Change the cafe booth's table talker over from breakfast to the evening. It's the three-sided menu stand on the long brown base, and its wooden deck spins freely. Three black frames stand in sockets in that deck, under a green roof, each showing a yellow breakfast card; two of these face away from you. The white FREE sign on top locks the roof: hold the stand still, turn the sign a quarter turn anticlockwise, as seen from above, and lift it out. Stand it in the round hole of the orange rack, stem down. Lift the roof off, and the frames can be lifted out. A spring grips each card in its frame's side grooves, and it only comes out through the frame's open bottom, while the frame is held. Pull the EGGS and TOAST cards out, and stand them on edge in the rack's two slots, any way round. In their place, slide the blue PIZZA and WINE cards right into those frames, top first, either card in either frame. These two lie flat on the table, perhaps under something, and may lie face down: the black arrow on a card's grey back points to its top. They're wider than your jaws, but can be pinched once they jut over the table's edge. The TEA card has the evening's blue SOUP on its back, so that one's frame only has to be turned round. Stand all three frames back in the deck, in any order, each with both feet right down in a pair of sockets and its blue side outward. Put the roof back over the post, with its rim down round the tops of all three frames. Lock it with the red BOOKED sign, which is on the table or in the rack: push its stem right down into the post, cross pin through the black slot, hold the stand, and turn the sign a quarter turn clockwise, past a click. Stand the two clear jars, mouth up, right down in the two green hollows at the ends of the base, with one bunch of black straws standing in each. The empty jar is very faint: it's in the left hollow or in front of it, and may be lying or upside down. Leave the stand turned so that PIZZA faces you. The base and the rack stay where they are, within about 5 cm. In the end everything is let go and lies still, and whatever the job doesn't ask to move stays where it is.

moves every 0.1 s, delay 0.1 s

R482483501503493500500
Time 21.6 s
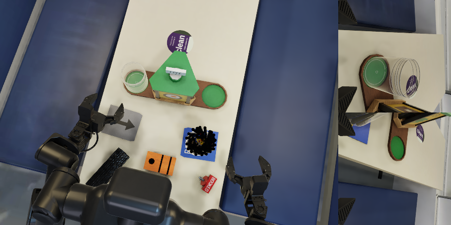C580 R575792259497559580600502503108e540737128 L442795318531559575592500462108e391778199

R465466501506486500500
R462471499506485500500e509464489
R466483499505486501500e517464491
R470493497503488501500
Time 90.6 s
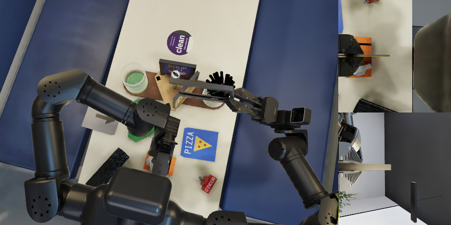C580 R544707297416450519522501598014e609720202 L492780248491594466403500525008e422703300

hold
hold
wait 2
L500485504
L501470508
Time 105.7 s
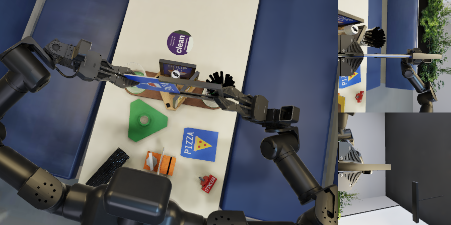C580 R536709299415450520523501597014e608723205 L478723312588544480478499402004e362718273

R483504502 L513497497
R482504502 L514496496
R482504503 L514496496
R482504503 L514497497
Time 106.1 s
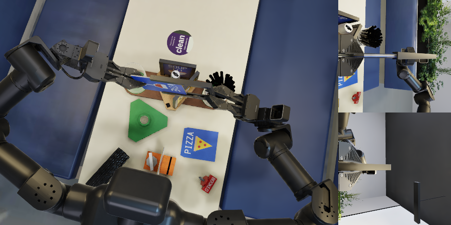C580 R530711300416450520523501597014e607725208 L484721311588544480478499402004e364718276

R483504502 L513497497
R486504501 L511498497
R490502501 L508499498
R491502501 L507499498
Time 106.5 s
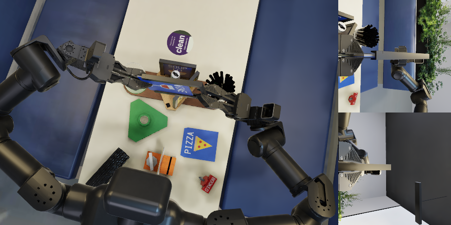C580 R524712301416450520523501597014e606727211 L488720310588544480478499402004e367718278

R492502501 L506500499
R493502500 L505500499
R495501500 L504501499
R495501500 L504501499
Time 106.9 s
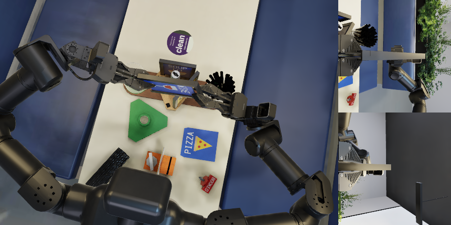C580 R521713302416450520523501597014e606728213 L490719309588544480478500402004e368718280

R494501501 L505501499
R495501500 L503501500
R497501500 L502501500
R497501500 L502501500
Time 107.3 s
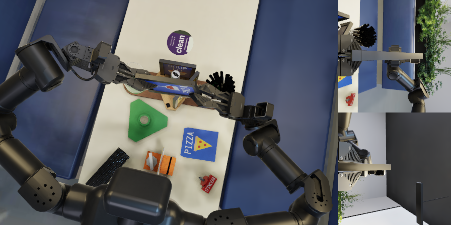C580 R520713302416450520522501597014e606729214 L492719309588544480478500402004e369718281

R497501500 L502501500
R498501500 L502502500
R498501499 L502502499
R497500499 L502501499
R497500499 L501501499
R498500499 L501502499
R498501499 L502502499
R497501499 L502501499
R497500499 L501501499500500500526
R497500499 L501502499500500500526
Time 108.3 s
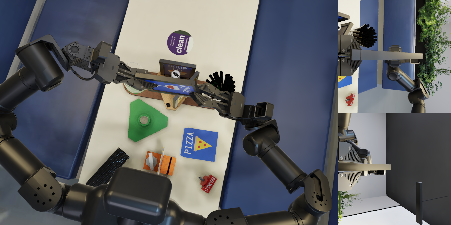C580 R519713302416450520523501597014e605729214 L492719309588544481479500402007e369718281

L501502499500500500522
L501502500500500500509
L500502500
L500503500
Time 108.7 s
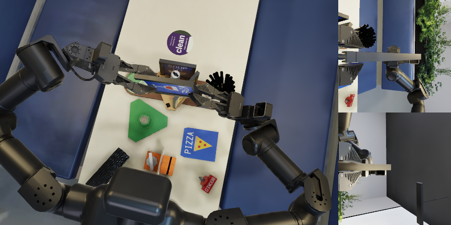C580 R519714302415450520522501597014e605729214 L492719309588543481479500402028e369718280

L500503500
L500503500
L486496502
L473490505
L473487509
L472491508500497502500
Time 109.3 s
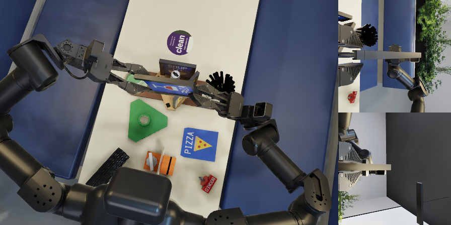C580 R519714302415450520522501598014e605729214 L485716310588544480478499402029e366716277

L466496506499495504500
L471498505500495503500
R498501499499504495490 L475508501500493506500
R494503499497508490490 L474519497498490509500
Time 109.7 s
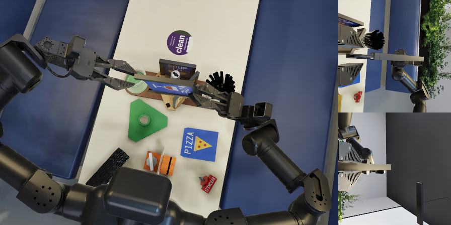C580 R518714302415453522524501597014e606728212 L473717312586549486486497401029e360714271

R496502497497507490490 L478517497499491508500
R494501497497507490490 L481521496499491508500
R492502499496509488490 L480526495498489510500
R494500498497506491490 L483521496499491508500
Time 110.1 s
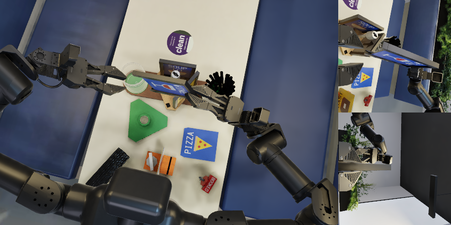C580 R515715302412466533535502594014e608723206 L466724311581558496499494400029e355712264

R493498498497506492490 L489523494499491507500
R489500500496508490490 L490531493498489509500
R490498497497507491490 L491528493498492508500
R490498497497506491490 L494528493498492508500
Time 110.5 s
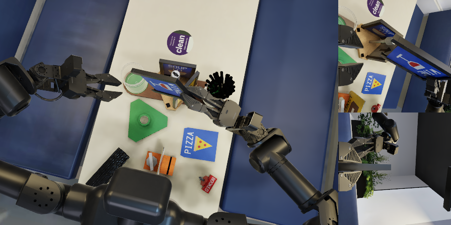C580 R511716302413482545546503589014e609717199 L460736309573568506515493401029e352711258

R489500499496507490490 L495533493498490509500
R489498499497507491490 L496532491498492508500
R489498499496507492490 L497532491498491508500
R489499499495507491490 L498536491498490509500
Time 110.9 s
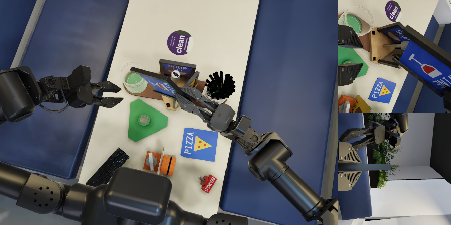C580 R507718303417497556555503583014e609713195 L459748307563576516531494405029e352712258

R490497498496506491490 L499535490498492509500
R490497499496507492490 L500535489497492508500
R490499500495508491490 L500537490497491509500
R488499499495506492490 L500536490497491508500
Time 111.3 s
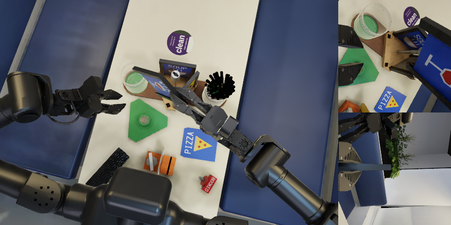C580 R503719303425513564565503576014e610711196 L458762304550583522545497411029e354714261

R489497499495506492490 L500535489497492508500
R490499501494507492490 L499537488497491509500
R490497500495506493490 L500536488497491508500
R489499501494507492490 L500521491497496504500
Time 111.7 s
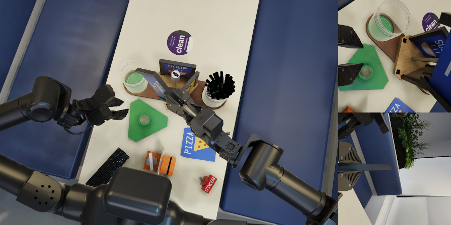C580 R500721304434528570573503568014e609710207 L458775301537589527557501418029e356716265

R488501502491509490490 L500508494
R486502503490509490490e484499563
R486504505491509490490e478498563
R486510505489509492490
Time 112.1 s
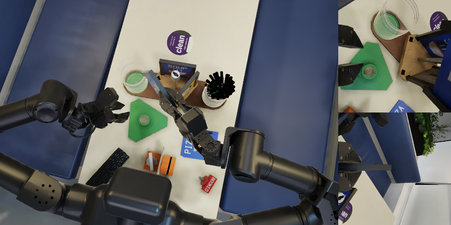C580 R496724305451548573583501556014e603708226 L458777299536590525557500418029e357717266

R488516506488510492490
R490523508488510492490
R491529509487510492490
R494533513488509494490
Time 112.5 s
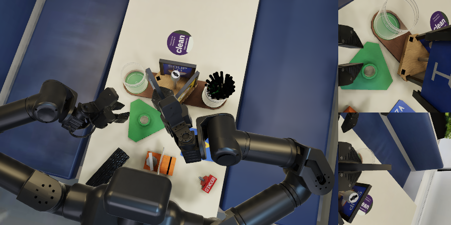C580 R493732307466563570590500544014e594706244 L458777299536590525557500418029e357717266

R495533516491507496490
R498531515493506496490
R500531517495503498490
R503531521
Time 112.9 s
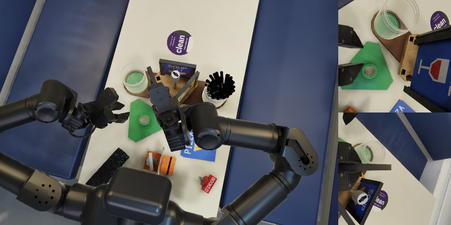C580 R491745314476573564593500536014e587708253 L458777299536590525557500418029e357717266

R505528518
R507525514
R508522513
R509520511
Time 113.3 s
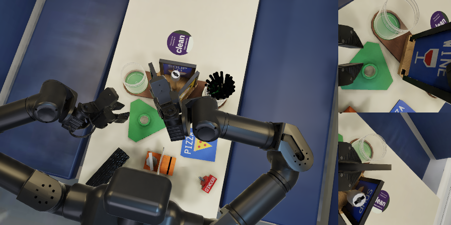C580 R493754320476573564593500536014e586713253 L458777299536590525557500418029e357717266

R507516508
R505513505
R504512504
R504511503
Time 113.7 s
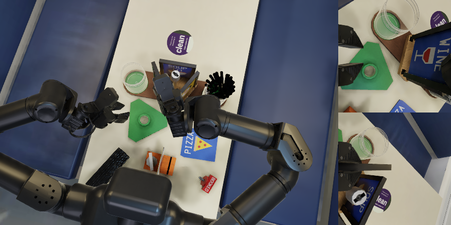C580 R494759322476573564594500535014e587715252 L458777299536590525557500418029e357717266

R504510502
R503508502
R503508502
R503508502
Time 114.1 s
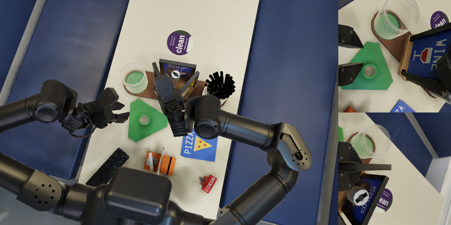C580 R495762323476574563593500536014e587716252 L458777299536590525557500418029e357717266

R503508502
R502505501
R502503501
R502502501
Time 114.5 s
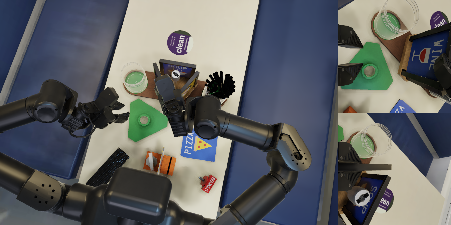C580 R495764323476574563594500535014e587717251 L458777299536590525557500418029e357717266

R502502501
R502502501
R502501501
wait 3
R502502502500502500490
R503504504501503500490
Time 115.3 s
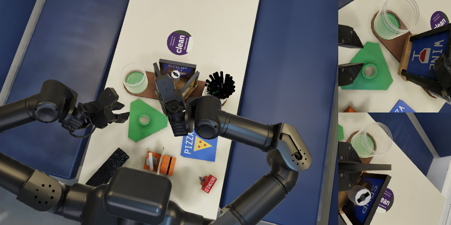C580 R495764323477574564594500534014e587718251 L458777299536590525557500418029e357717266

R502504503
R500503500
hold
hold
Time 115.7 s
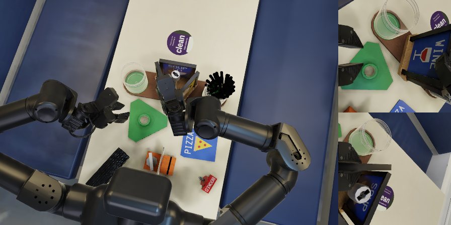C580 R496765324478573565595500532014e587718251 L458777299536590525557500418029e357717266

hold
R499501498
R498502497
R498504498
R498505499
R499506498
R499507498
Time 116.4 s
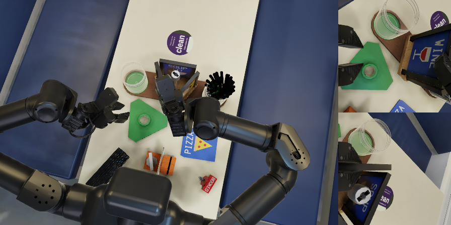C580 R496765324478572566595500532014e587719251 L458777299536590525557500418029e357717266

R500506498
R500506498
R500506497
R500506497
R500506498
R500506498
R500506497
R500506497
R500504498
R500502498
R500500497
R500498497
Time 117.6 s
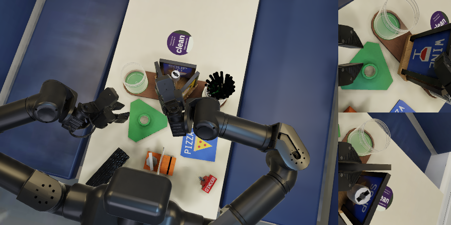C580 R496765324478572565595500532014e587719251 L458777299536590525557500418029e357717266

hold
hold
hold
hold
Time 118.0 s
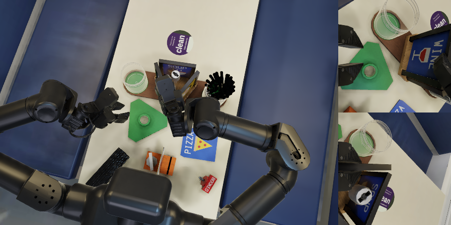C580 R496765323478573565595500533014e587719251 L458777299536590525557500418029e357717266

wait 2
R500501501
R500502502500498500490
R500503501
R502503501
R501503501
R501503500
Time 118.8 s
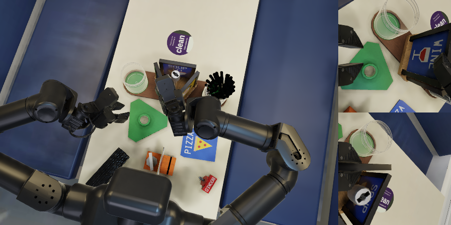C580 R496765324477573564594499534014e587719251 L458777299536590525557500418029e357717266

R501503500
R501503500
R501503500
R501503500
R501503500
R501503500
R501505500
R501507500
R501509499
R501512498498502500490
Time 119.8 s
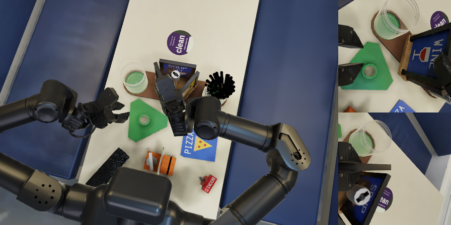C580 R495765324477572565594499534014e587719251 L458777299536590525557500418029e357717266

R501512498
R501511497
R501511496
R501511496
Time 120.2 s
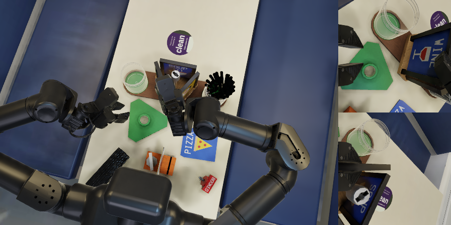C580 R496765325478572566595500532014e587719251 L458777299536590525557500418029e357717266

R501511496
R501511496
R501511496
R501511496
R501509496
R501507496
R501505496
R501504496
R501504497
R501503499
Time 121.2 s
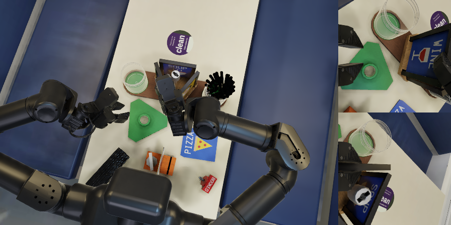C580 R495766324478573565595500533014e587719251 L458777299536590525557500418029e357717266

R501503499
R501503499
R501503499
R501503499
R501503499
R501502499
R501502499
R501502499
R501502499
R501502499
R501500498501499500490
R502497498502499501490
R502498499
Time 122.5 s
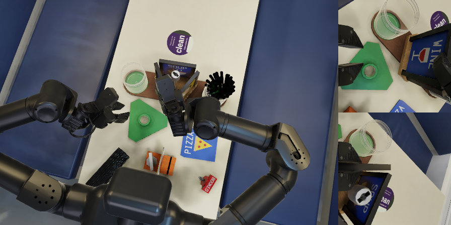C580 R496765323477572565594500534014e587719251 L458777299536590525557500418029e357717266

R501498500
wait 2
R502498502
R502497504500500501490
R502497504
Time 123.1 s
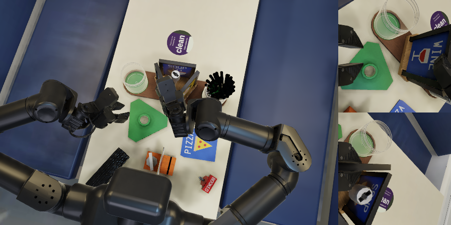C580 R496765323476572565594501534014e588719250 L458777299536590525557500418029e357717266

R502497503
R501497503
R501497503
R501497502
R501497502
R501497502
R501497502
R501497502
R500498502
R500499502502500500490
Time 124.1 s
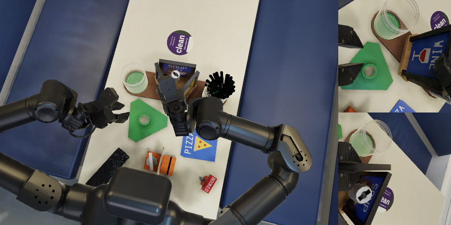C580 R496765324476573564594501534014e589719250 L458777299536590525557500418029e357717266

R499500501
R498502500
R497503499
R497502499
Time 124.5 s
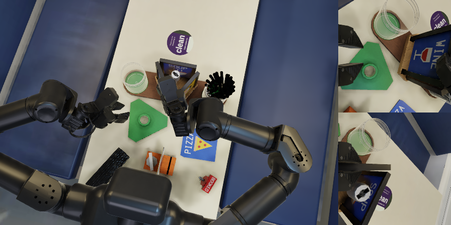C580 R497765325477571566594500533014e589719250 L458777299536590525557500418029e357717266

R497502499
R497502498
R497502498
R497502499
R497502499
R497502498
R497502498
R497502499
R497502499
R497502498
R497502498
R497502499
R497502499
R497502498
R497502498
R497502499
R497502499
R497502498
R497502498
R497502499
R497502499
R497502498
R497502498
R497502499
R497498499
R497494498
R497495499
R497496500
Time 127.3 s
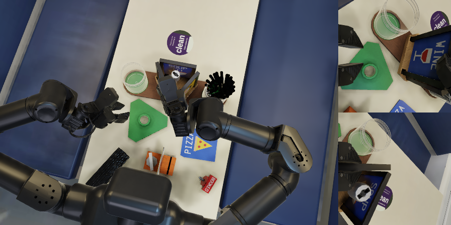C580 R497765324477572566594500533014e589719250 L458777299536590525557500418029e357717266

R497498500
R497498500
R497498500
R497498500
R497498500
R497498500
R498499500
hold
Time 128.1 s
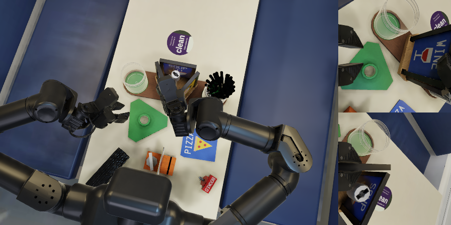C580 R496764324476572566594500534014e588719250 L458777299536590525557500418029e357717266

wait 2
R498501499501500499490
R496502498501501499490
R496504497
R498504497
